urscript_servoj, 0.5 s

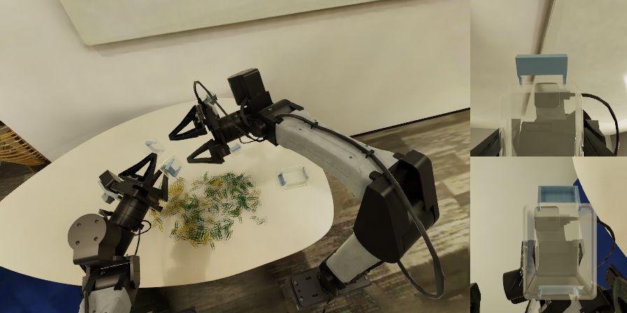R joints 20 96 79 -21 -71 55, 324 55 281, -8 98 -20, -2 -20 -98, 94. L joints -3 55 19 43 32 -105, 312 122 254, 81 -58 9, 4 21 98, 52. Camera 12 27 701, 52 -14 -84, -27 -96 0
servoj([0.3440, 1.6812, 1.3786, -0.3648, -1.2410, 0.9675]) # right
rq_move(11) # right
servoj([-0.0533, 0.9634, 0.3236, 0.7473, 0.5621, -1.8239]) # left
rq_move(120) # left

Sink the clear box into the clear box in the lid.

servoj([0.4074, 1.7452, 1.3683, -0.1974, -1.1668, 1.0839]) # right
rq_move(12) # right
servoj([-0.0502, 0.9580, 0.3296, 0.7509, 0.5720, -1.8296]) # left
rq_move(136) # left
